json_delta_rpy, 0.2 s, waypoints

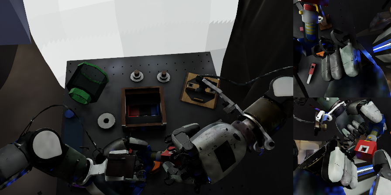R 306 -32 173, -17 35 -92, 60 -70 -38, 33, tips 40 98 66, 43 40 73, 23 74 2, 36 73 -13, 47 71 -29. L 337 25 119, 61 -69 -38, -71 -26 -66, 32, tips 35 -100 77, 32 -40 80, 25 -73 17, 41 -70 5, 56 -67 -8. Camera 160 47 690, 50 -6 -86, -13 -99 0

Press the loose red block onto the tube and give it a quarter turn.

{"right": {"position": {"x": 2.1, "y": 3.7, "z": -3.7}, "rotation": {"roll": -0.5, "pitch": 0.3, "yaw": 0.3}, "grip": 0.00, "thumb": {"thumb_x": 0.0, "thumb_y": 0.5, "thumb_z": 0.1}, "index": {"index_x": 0.0, "index_y": -0.1, "index_z": 0.0}}, "left": {"position": {"x": 0.2, "y": 0.2, "z": -0.2}, "rotation": {"roll": 0.0, "pitch": -0.1, "yaw": 0.0}, "grip": 0.00, "thumb": {"thumb_x": 0.1, "thumb_y": -0.4, "thumb_z": -0.1}, "index": {"index_x": 0.0, "index_y": 0.2, "index_z": 0.1}}}
